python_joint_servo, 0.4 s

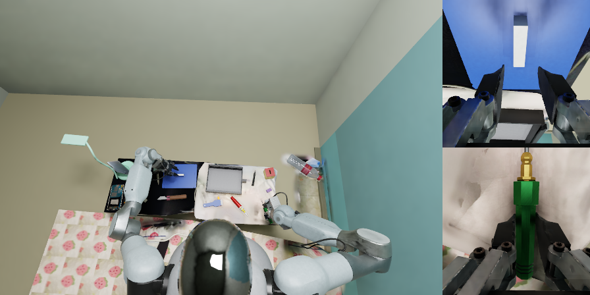R joints -14 25 -68 109 90 -30 32, 302 -262 16, 19 8 -98, 38 -92 0, 18. L joints 28 -57 -9 -59 -152 0 -82, 511 290 59, 3 -41 -91, 100 5 1, 31. Camera 73 -12 1376, 43 3 -90, 5 -100 -1
right.servo_j([-0.241, 0.428, -1.185, 1.894, 1.575, -0.527, 0.563])
right.gripper.move(0.018)
left.servo_j([0.487, -0.994, -0.155, -1.034, -2.653, 0.006, -1.435])
left.gripper.move(0.031)

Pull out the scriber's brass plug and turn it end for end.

right.servo_j([-0.222, 0.398, -1.178, 1.939, 1.587, -0.551, 0.576])
right.gripper.move(0.000)
left.servo_j([0.531, -0.973, -0.168, -1.101, -2.677, 0.063, -1.417])
left.gripper.move(0.032)
